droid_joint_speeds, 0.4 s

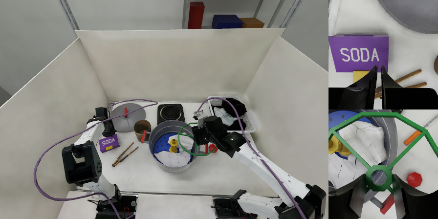R joints 33 73 65 -35 4 1, 297 -125 217, 64 35 -69, 50 -87 3, 42. L joints 15 98 72 -36 -4 -8, 367 415 105, 41 19 -89, 42 -91 0, 5. Camera -75 35 873, 65 4 -76, 3 -100 -2

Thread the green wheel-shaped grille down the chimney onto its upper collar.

[0.06, 0.11, 0.02, 0.11, -0.18, -0.18, 0.65, 0.00, 0.00, 0.00, 0.00, 0.00, 0.00, 0.94]
